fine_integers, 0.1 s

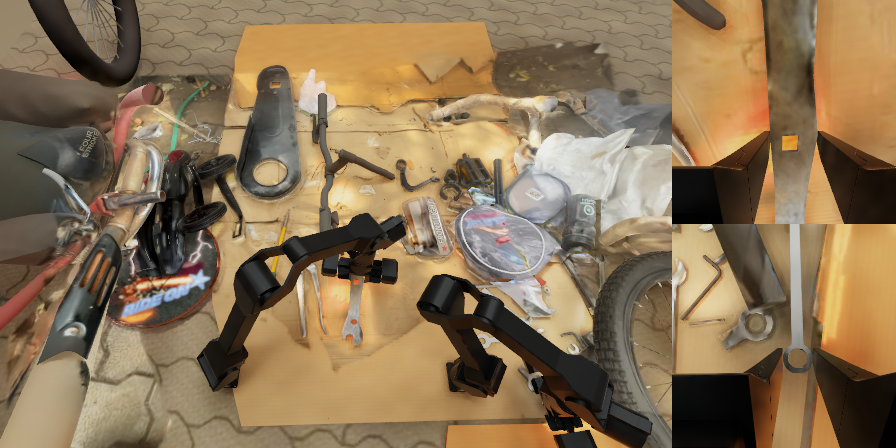R -58 -436 69, 5 -32 -95, -99 -15 0, 18. L 233 -33 29, 0 2 -100, -10 -99 -2, 32. Camera -140 36 896, 53 -1 -85, 1 -100 2
-5777,-43585,6864,22013,-18894,3685,1843,23258,-3273,2935,-31155,1613,89,3245

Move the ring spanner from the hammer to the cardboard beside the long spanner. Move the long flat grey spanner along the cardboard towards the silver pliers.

-5248,-40826,8516,22653,-18334,3854,0,22378,-2027,1625,-30997,2615,-4,0
